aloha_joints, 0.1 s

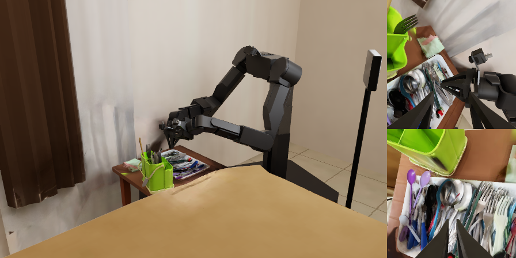R joints -37 9 40 -69 -44 -4 63, 540 -17 123, 33 44 -83, 48 -84 -26, 9. L joints 27 -12 -15 87 63 8 -63, 536 74 233, 48 -73 -48, -29 -65 70, 47. Camera 1048 1676 868, -33 -88 -34, -94 35 0
[0.479, -0.211, -0.265, 1.515, 1.103, 0.148, -1.102, 0.47, -0.652, 0.157, 0.701, -1.207, -0.767, -0.062, 1.104, 0.09]

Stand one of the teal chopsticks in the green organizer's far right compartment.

[0.479, -0.211, -0.265, 1.515, 1.103, 0.148, -1.102, 0.48, -0.701, 0.106, 0.724, -1.128, -0.696, -0.201, 1.169, 0.10]
